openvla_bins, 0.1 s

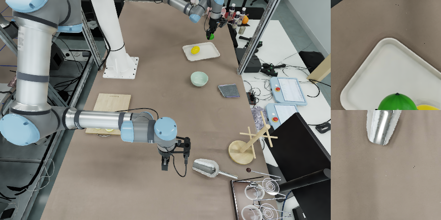R 5 231 829, 1 56 83, -10 82 -56, 88. L 384 -628 1465, 0 55 83, -65 63 -42, 49. Camera 1016, 0 -56 -83

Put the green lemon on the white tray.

128 128 128 128 128 128 255 128 131 132 128 128 128 27
